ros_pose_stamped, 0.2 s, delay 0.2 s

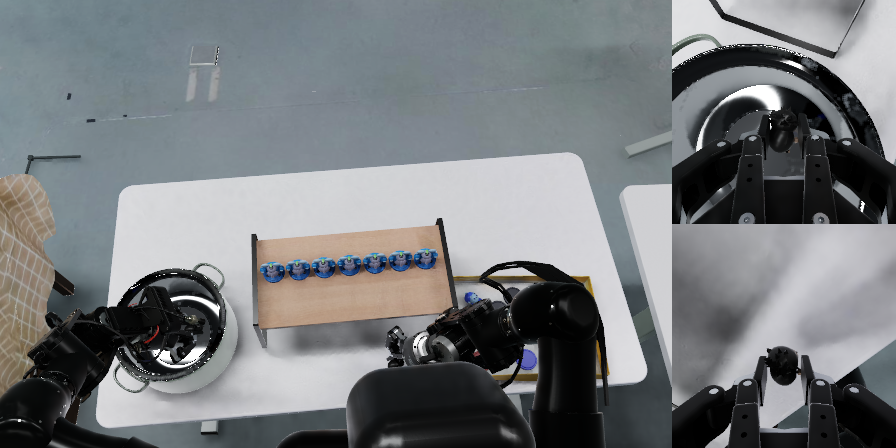R 281 -51 53, 6 30 -95, -77 -59 -23, 32. L 334 370 128, 28 -38 -88, -88 -46 -9, 28. Camera 10 48 1278, 44 3 -90, 1 -100 -2
right_pose: {position: {x: 0.2815, y: -0.0505, z: 0.0530}, orientation: {x: -0.891, y: 0.426, z: 0.040, w: 0.151}}
right_gripper: {position: 0.0318}
left_pose: {position: {x: 0.3344, y: 0.3696, z: 0.1277}, orientation: {x: 0.825, y: -0.511, z: 0.226, w: 0.088}}
left_gripper: {position: 0.0283}

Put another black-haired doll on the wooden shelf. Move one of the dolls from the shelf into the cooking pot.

right_pose: {position: {x: 0.2754, y: -0.0216, z: 0.0322}, orientation: {x: -0.865, y: 0.475, z: 0.037, w: 0.157}}
right_gripper: {position: 0.0115}
left_pose: {position: {x: 0.3534, y: 0.3706, z: 0.0709}, orientation: {x: 0.820, y: -0.518, z: 0.234, w: 0.072}}
left_gripper: {position: 0.0123}
